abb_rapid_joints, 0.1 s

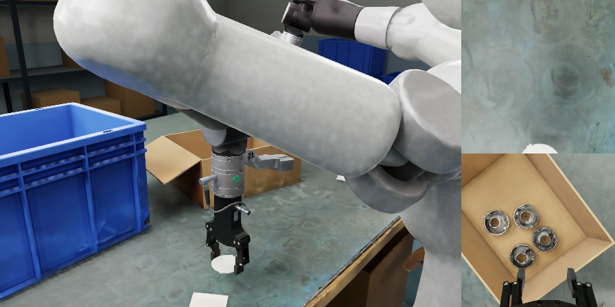R joints 110 13 -130 -22 64 48 74, 644 -193 218, 24 24 -94, 71 -70 0, 55. L joints -132 51 143 -124 -54 53 -40, 302 229 49, 1 1 -100, -100 -9 -1, 53. Camera -195 628 479, 73 -60 -33, -63 -77 0
T_ROB_R: MoveAbsJ [110.4,13.4,-129.8,-22.1,63.6,48.4,74.5], vmax, fine, tool0;
T_ROB_R: g_MoveTo 55.4;
T_ROB_L: MoveAbsJ [-132.1,51.2,143.4,-124.4,-53.6,52.8,-40.1], vmax, fine, tool0;
T_ROB_L: g_MoveTo 53.1;

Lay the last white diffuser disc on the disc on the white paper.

T_ROB_R: g_MoveTo 55.8;
T_ROB_L: MoveAbsJ [-135.6,67.8,148.7,-128.7,-31.9,51.6,-54.1], vmax, fine, tool0;
T_ROB_L: g_MoveTo 47.7;
